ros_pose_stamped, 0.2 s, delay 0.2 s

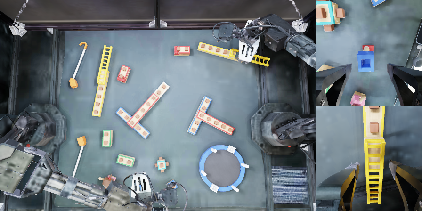R 300 -321 58, -1 -1 -100, 96 -28 0, 44. L -215 58 57, 0 0 -100, -99 -10 0, 56. Camera 0 -7 853, 11 1 -99, 0 -100 -1
right_pose: {position: {x: 0.2998, y: -0.3210, z: 0.0576}, orientation: {x: 0.801, y: 0.598, z: -0.006, w: 0.003}}
right_gripper: {position: 0.0444}
left_pose: {position: {x: -0.2146, y: 0.0581, z: 0.0568}, orientation: {x: 0.742, y: -0.670, z: 0.000, w: 0.002}}
left_gripper: {position: 0.0556}

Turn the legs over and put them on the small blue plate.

right_pose: {position: {x: 0.2997, y: -0.3210, z: 0.0574}, orientation: {x: 0.800, y: 0.599, z: -0.006, w: 0.004}}
right_gripper: {position: 0.0453}
left_pose: {position: {x: -0.2123, y: 0.0584, z: 0.0482}, orientation: {x: 0.740, y: -0.673, z: -0.002, w: -0.006}}
left_gripper: {position: 0.0567}
